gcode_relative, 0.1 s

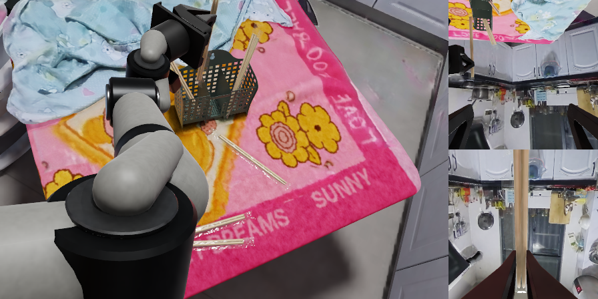R 524 108 323, 91 35 -21, -36 93 -1, 9. L 274 258 450, 78 3 -62, -2 100 1, 89. Camera 226 -291 788, 35 32 -88, 84 -52 15

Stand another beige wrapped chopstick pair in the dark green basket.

T1 G91 G1 X-1.5 Y3.7 Z-0.3 A-0.1 B-1.4 C1.1 S4.7
T2 G91 G1 X0.0 Y0.0 Z0.0 A0.0 B0.0 C0.0 S89.1
